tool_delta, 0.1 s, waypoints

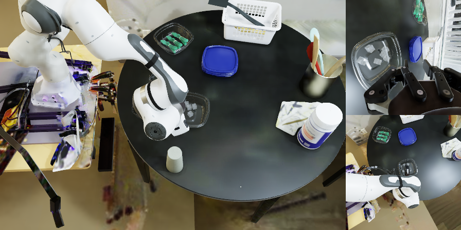R 39 1074 737, 29 55 78, 25 -83 49, 40. Camera 1241, 0 86 51, 100 1 0

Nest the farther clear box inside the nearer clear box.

R538538568523501567501
